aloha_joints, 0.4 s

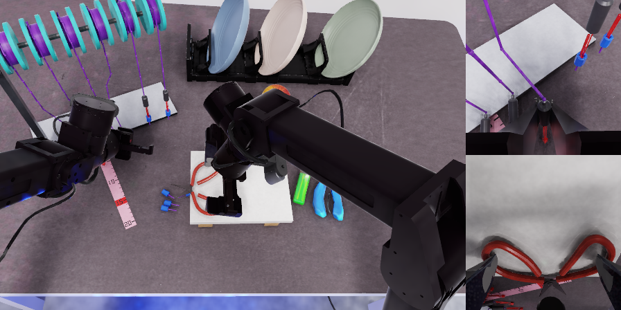R joints 34 111 86 -53 -16 126, 307 -32 85, -1 35 -94, -100 -3 0, 91. L joints -23 103 57 0 -9 -9, 426 146 63, 69 -15 -71, -21 -98 1, 11. Camera 8 -19 712, 50 -8 -86, -3 -100 8
[-0.405, 1.789, 0.989, 0.003, -0.150, -0.155, 0.12, 0.601, 1.929, 1.500, -0.923, -0.277, 2.191, 0.99]

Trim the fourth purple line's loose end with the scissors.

[-0.402, 1.825, 1.030, -0.030, -0.157, -0.156, 0.00, 0.601, 1.929, 1.500, -0.923, -0.277, 2.191, 1.00]
